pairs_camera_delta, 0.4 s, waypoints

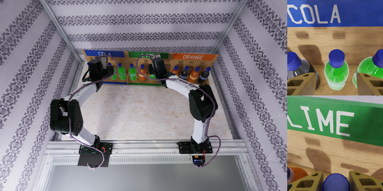R 69 -215 889, -16 -55 82, 98 -18 8, 28. L -249 -195 867, 7 -55 83, 100 6 -5, 47. Camera 848, -1 -49 -87

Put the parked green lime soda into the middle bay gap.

R: position x=+3 y=+2 z=+3 rotation rx=+0.1 ry=-0.6 rz=-0.6 grip=-28 | L: rotation rx=-0.1 ry=+0.0 rz=+0.0 grip=+1
